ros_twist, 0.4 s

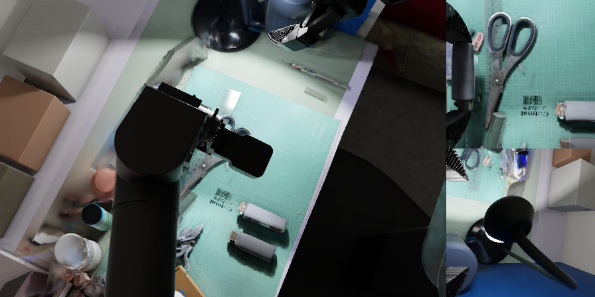R 272 -243 200, 57 4 -82, 12 -99 4, 105. L 331 -4 53, 6 -1 -100, 1 100 0, 86. Camera 197 142 878, 9 -21 -97, -91 -40 0

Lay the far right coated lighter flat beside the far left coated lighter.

right_twist: {linear: {x: 0.000, y: 0.000, z: 0.000}, angular: {x: 0.00, y: 0.00, z: 0.00}}
right_gripper: {position: 0.105}
left_twist: {linear: {x: -0.081, y: -0.001, z: -0.002}, angular: {x: 0.00, y: 0.01, z: -0.69}}
left_gripper: {position: 0.080}
